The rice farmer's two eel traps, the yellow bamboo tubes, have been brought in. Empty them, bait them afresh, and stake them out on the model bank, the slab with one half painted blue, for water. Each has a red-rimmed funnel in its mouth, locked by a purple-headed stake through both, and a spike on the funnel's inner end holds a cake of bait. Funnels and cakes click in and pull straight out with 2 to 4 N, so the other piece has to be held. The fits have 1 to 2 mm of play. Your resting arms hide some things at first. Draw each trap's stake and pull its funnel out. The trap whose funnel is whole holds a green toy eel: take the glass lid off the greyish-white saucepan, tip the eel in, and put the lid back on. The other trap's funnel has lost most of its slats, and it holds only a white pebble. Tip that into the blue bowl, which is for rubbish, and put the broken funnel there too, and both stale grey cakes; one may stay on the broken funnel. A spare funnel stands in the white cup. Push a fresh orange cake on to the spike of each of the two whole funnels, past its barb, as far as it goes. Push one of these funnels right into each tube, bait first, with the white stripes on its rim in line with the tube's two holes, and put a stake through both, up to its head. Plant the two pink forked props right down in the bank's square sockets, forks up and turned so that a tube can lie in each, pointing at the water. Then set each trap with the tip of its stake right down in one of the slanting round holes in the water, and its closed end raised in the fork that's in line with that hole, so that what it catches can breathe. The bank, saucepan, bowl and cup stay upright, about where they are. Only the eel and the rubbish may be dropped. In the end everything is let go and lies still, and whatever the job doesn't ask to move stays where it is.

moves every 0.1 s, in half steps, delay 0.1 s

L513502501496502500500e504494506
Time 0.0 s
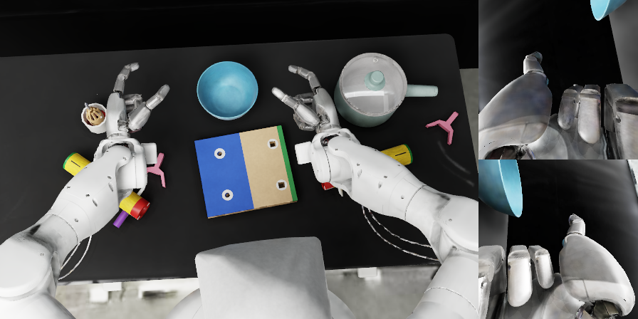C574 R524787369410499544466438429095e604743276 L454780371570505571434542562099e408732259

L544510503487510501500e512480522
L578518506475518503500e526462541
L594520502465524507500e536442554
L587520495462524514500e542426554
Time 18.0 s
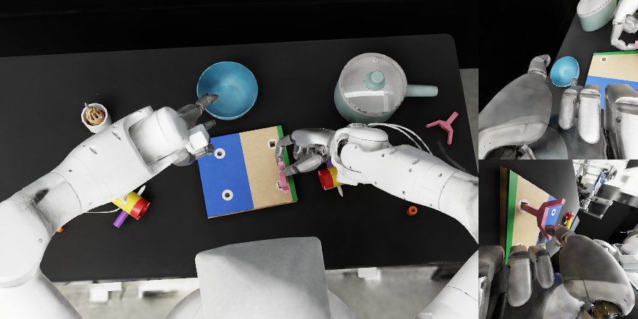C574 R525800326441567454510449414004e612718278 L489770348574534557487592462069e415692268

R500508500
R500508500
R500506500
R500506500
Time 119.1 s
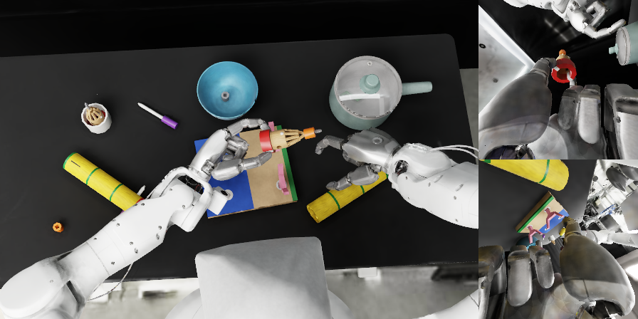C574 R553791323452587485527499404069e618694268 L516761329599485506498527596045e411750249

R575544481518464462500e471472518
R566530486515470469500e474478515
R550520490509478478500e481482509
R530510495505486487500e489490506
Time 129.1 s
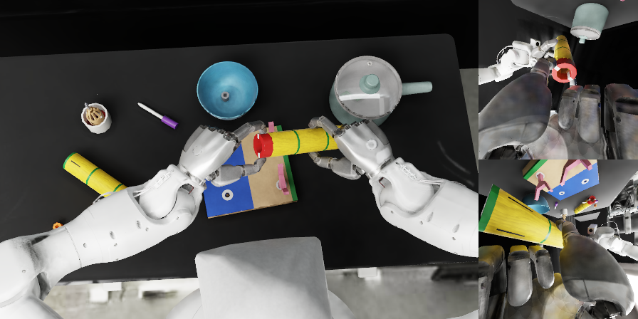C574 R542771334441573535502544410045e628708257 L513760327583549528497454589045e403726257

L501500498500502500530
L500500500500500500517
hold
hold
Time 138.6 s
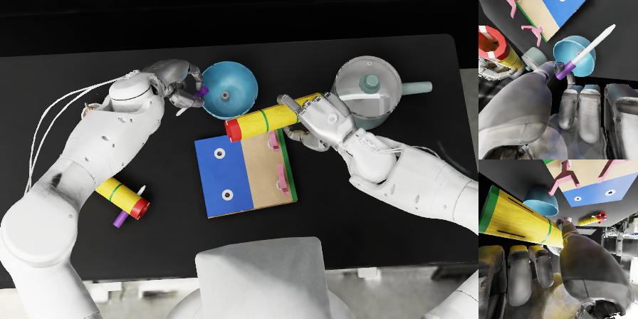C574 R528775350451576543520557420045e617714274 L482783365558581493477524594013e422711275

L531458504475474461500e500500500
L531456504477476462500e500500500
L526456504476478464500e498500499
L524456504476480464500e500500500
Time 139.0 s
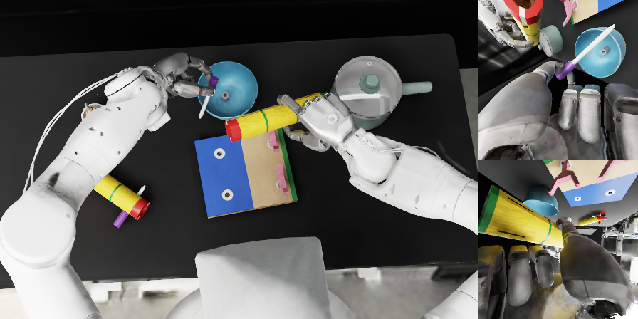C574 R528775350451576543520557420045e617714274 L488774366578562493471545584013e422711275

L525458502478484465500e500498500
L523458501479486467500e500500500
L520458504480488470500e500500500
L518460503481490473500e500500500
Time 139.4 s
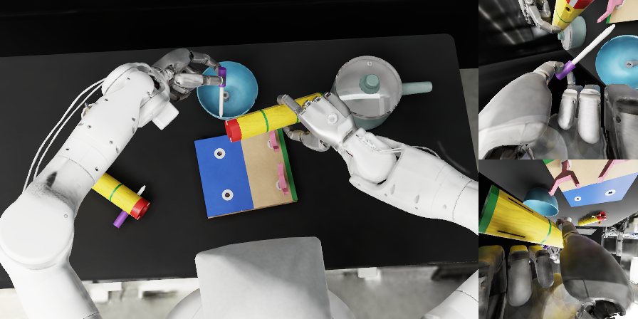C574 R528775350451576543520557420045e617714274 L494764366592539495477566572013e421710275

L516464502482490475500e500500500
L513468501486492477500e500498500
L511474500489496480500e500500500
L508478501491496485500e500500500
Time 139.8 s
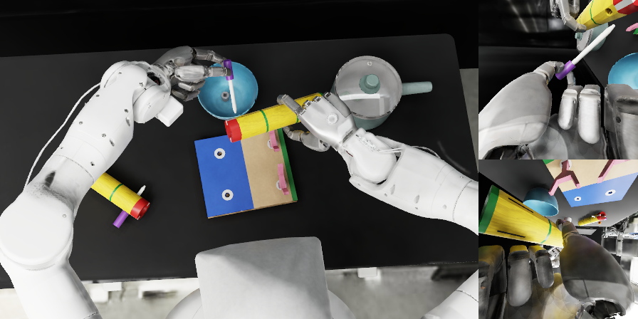C574 R528775350451576543520557420045e617714274 L498755367598519497487578561013e421710274

L506484500493496491500e500500500
L502492501496498494500e500500500
Le502500501
hold
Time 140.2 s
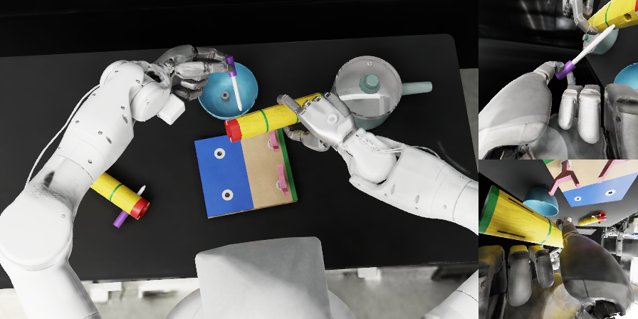C574 R528775350451576543520557420045e617714274 L498752367599514498490581558013e421710274

hold
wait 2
R498498504 L501506498499502502500
R497494507 L500510496
R498492510 L500510494
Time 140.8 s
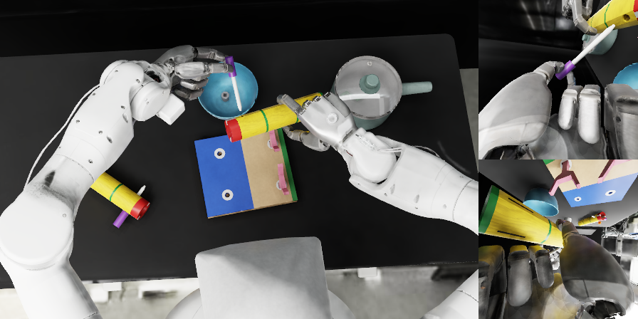C574 R527775351451576542520557420045e617714274 L499753366599514497490581558013e421710274

R499492508 L500508494
R497494507 L501508492
R496492509 L501508492
R497490512 L502510490
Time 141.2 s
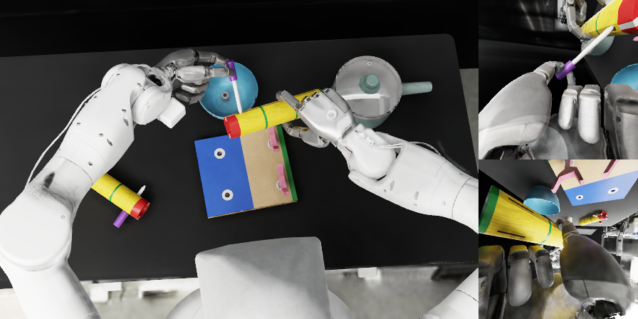C574 R527774352451576542520557420045e616714274 L499754365599514497490581558013e421711274

R497490512 L503510488
R498492510 L502508490
R498492510 L501508492
R498492510 L501508492
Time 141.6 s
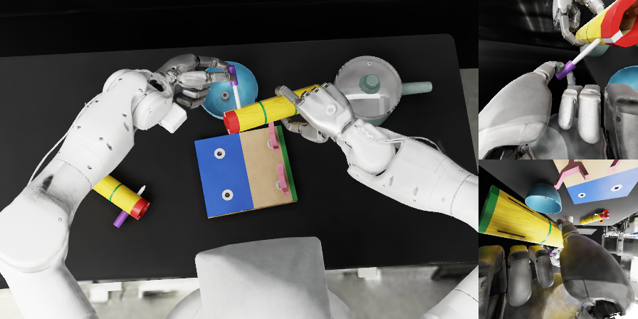C574 R527772354451576542520557421045e615713275 L499756363599514497490581558013e419711273

R496494509 L501508492
R497494507 L500506494
R499494508 L500506494e500492500
R499494508 L500506494e500492500
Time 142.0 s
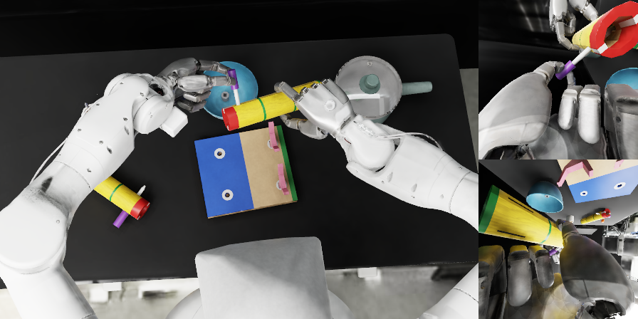C574 R526771356451576542520557421045e615713276 L500757362599514497490581558013e419711273

R498494506 L502504494
R498494506 L502504494
R499494508 L500504494
R498494506 L500504496
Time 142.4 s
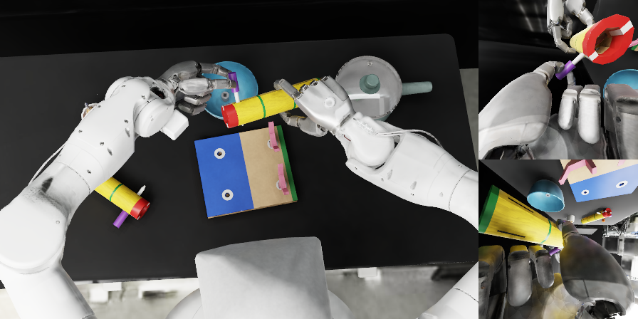C574 R526770357451576542520557421045e614713276 L500758361599514498490581558013e418710273

R500494506 L502506494
R499492508 L503506493
R498492510 L504508491
R500490511 L505510489
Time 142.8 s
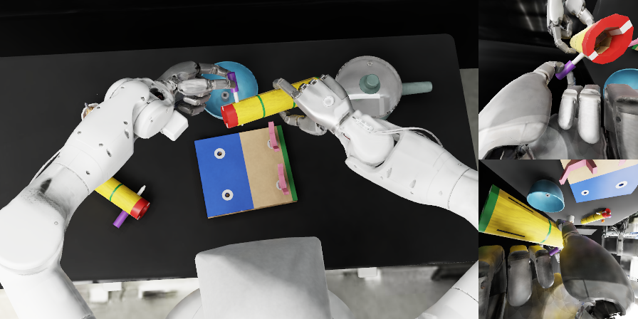C574 R525770357451577542521557420045e614712277 L499758361599514499490580559013e418710272

R500488511 L505510487
R498494506 L500506494
R498496504 L499504497
hold
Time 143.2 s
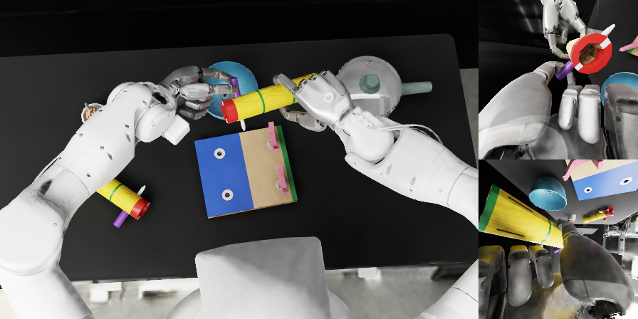C574 R525769359451576542520557420045e613712277 L500759358599514497490581558013e417710272

hold
hold
L500502500500500500540
L500500500500500500540
L500500500500500500540
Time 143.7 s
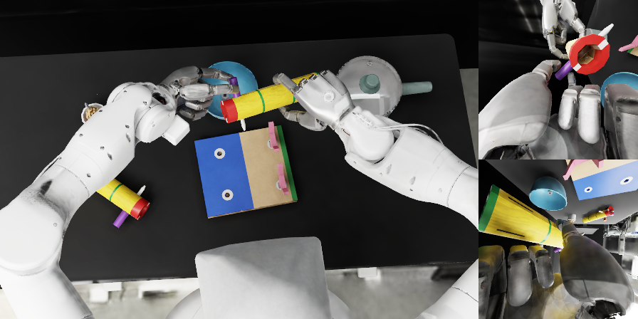C574 R525769359451576542520557420045e613712277 L500760358599514497490581558035e417710272

L500500500500500500526
L500500500500500500515
L500500500500502500505
hold
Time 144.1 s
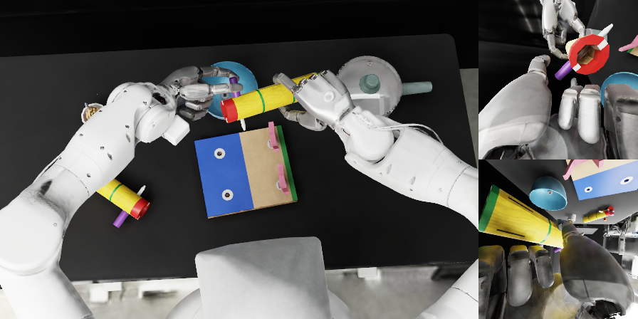C574 R525769359451576542520557420045e613712277 L500760358599514497490581558069e417710272

hold
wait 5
R506496502510490487500e497486501
R526488506530468454500e495454502
R555486514542456431500e493428497
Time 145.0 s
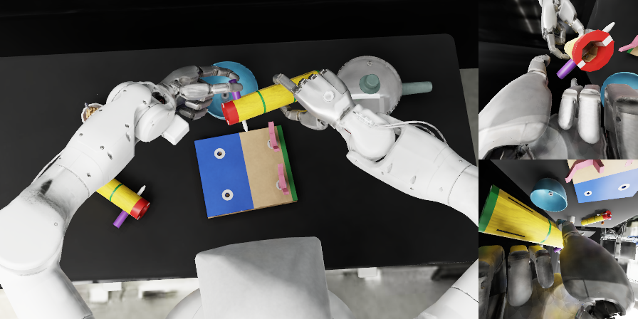C574 R527768359458579545538560430045e613708277 L500760358599514497491581558069e417710272

R558486517533468442500e493440495
R528492510513488473500e497474497
R506500502503498493500
R503502499
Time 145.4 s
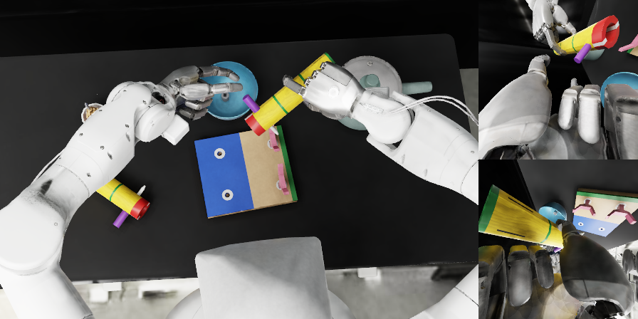C574 R534765362471581552561557445045e612700277 L500760358599514496491581558069e418710272

hold
hold
L511514485502512512500e510490506
L522550451505540539500e531470519
L516572431506558559500e548456526
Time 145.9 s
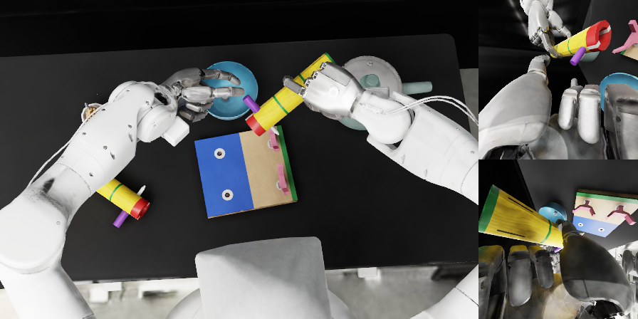C574 R534765362472581552562557445045e612700276 L502766353595528483488578561069e420708274

L500556448504546549500e542462519
L498520480502520522500e520482508
hold
hold
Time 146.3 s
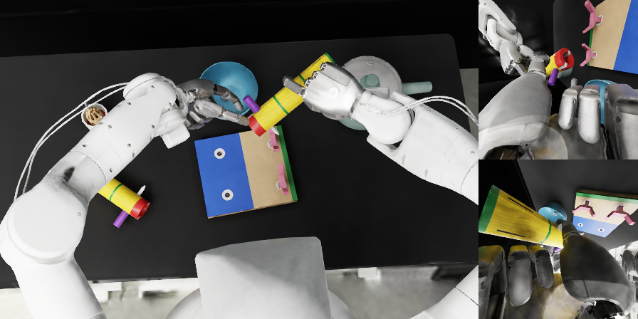C574 R534765362472581552562556445045e612700276 L502773346581547466484574565069e426703277

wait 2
L505504498
L513508495
L516510494
L513508495501500498500
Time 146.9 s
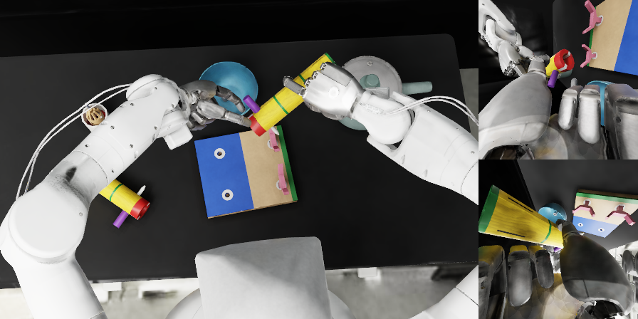C574 R534765362472581552562556445045e612700276 L504775345581548466484574565069e426703277

L511508494
L510506496
L510506496
L510506496
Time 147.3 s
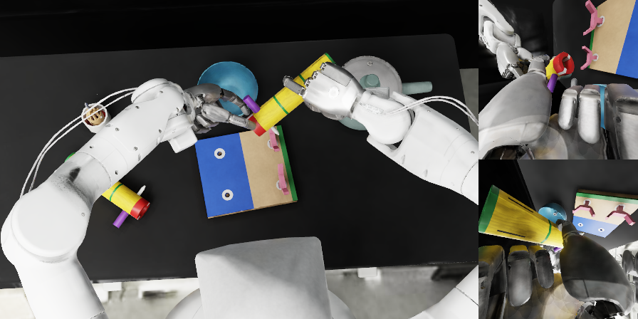C574 R534765362472581552562556445045e612700276 L506776344581547466484574565069e427704277

L508504497
L507504499
L507504499
L508504497501500498500
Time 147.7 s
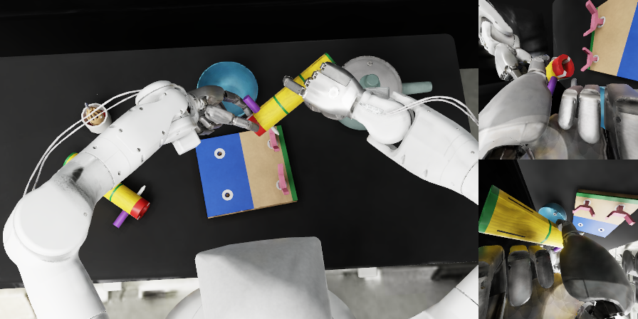C574 R534765362472581552562556445045e612700276 L508777343581547466484574565069e427705277

L506504496
L505504498
L505504498
L507504499
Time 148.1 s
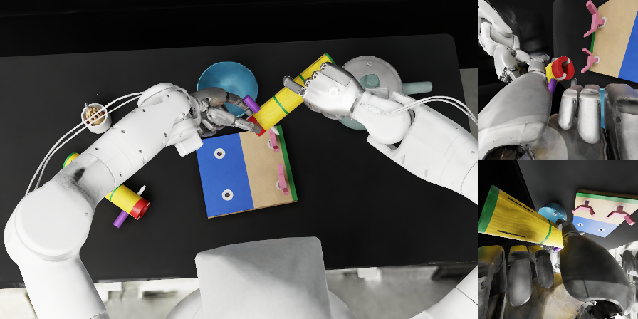C574 R534765362472581552562556445045e612700276 L509778343582547466485574565069e427705277

L507504499
L505504498
L506502496
L506502496
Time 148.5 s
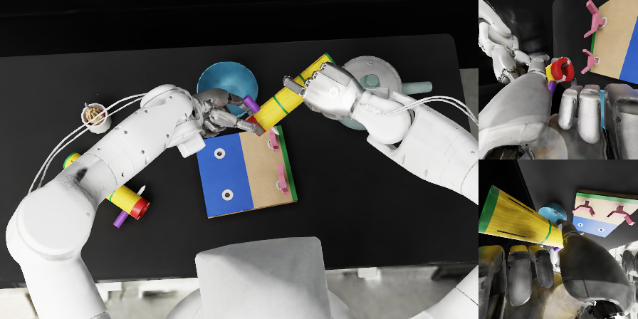C574 R534765362472581552562556445045e612700276 L510778342582547466485574566069e428705278

L504502500501502498466
L502502501501502498466
L500500500500500500486
L500500500500500500495
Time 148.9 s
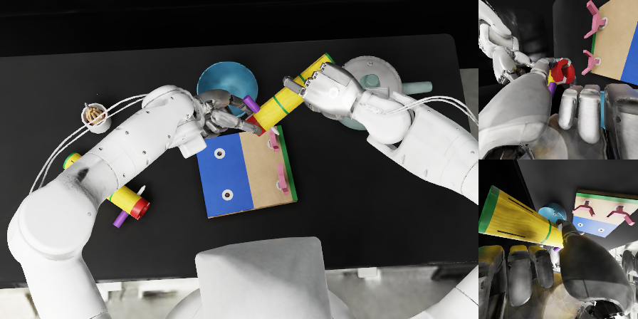C574 R534765362472581552562556445045e612700276 L510779342582546466486574566045e428706278

L500500500500500500495
L500500500500500500495
L500500500500500500505
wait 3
R500500500499500502531
R500500500499500502531
R498502499500500500517
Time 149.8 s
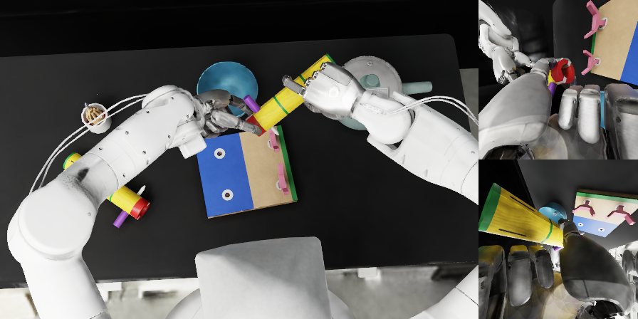C574 R534765362471581552562557445068e612700276 L510779342582546465486574566045e428706278

hold
hold
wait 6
R506478492492502503500e512496488
R511436472476502510500e535492463
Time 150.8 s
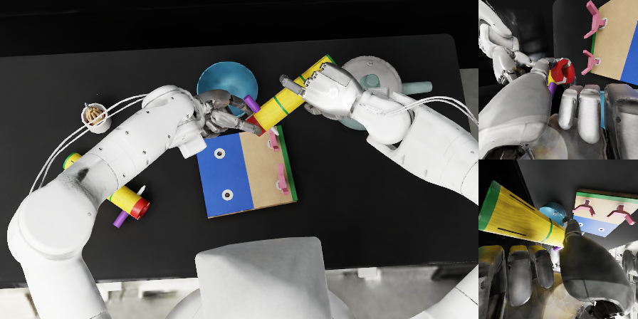C574 R534764361471582549561556444070e614700275 L510779342582546465486574566045e428706278

R510424465475500513500e539494458
R506458481488500508500e520498478
R502490494
hold
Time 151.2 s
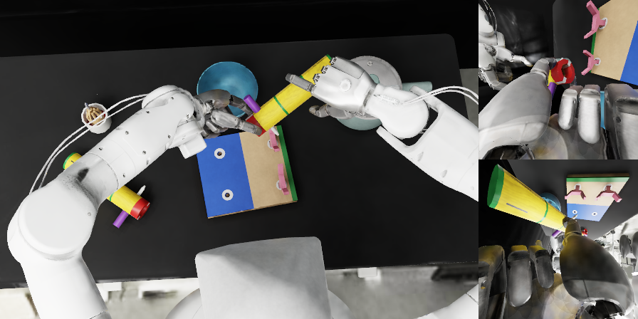C574 R536755356467585540558552437070e618699270 L510779342582546465486574566045e428706278

hold
hold
L496506500503500503500e498498499
L478524502510498513500e493496497
L457542504519496523500e486490492
